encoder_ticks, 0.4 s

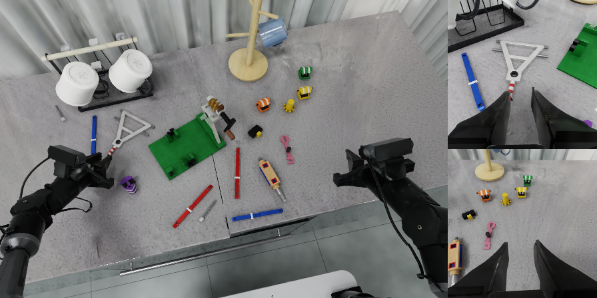R joints -16 61 -49 22 30 -26, 320 -331 174, 80 0 -60, 2 -100 2, 29. L joints 8 106 -66 -82 37 101, 478 263 56, 69 -44 -57, -53 -85 2, 23. Camera 141 -2 759, 39 -7 -92, -20 -98 -1
1861,2746,1486,2303,2394,1751,29,2140,3251,1298,1118,2472,3203,23

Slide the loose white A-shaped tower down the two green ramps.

1840,2756,1481,2351,2380,1707,30,2176,3320,1239,1091,2582,3285,23
